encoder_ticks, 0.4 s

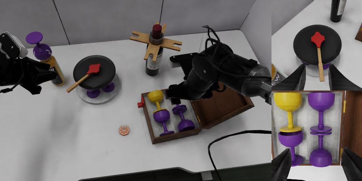R joints 27 93 -65 -4 61 24, 292 -174 157, 16 4 -99, 11 -99 -2, 64. L joints 8 90 -61 -60 54 97, 385 210 223, 45 -62 -64, -81 -59 0, 29. Camera 17 1 694, 51 -5 -86, -10 -99 0
2359,3101,1310,1999,2744,2316,64,2137,3071,1349,1365,2659,3153,29

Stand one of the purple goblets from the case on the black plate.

2424,3195,1281,2007,2732,2378,64,2137,3071,1349,1365,2659,3153,30
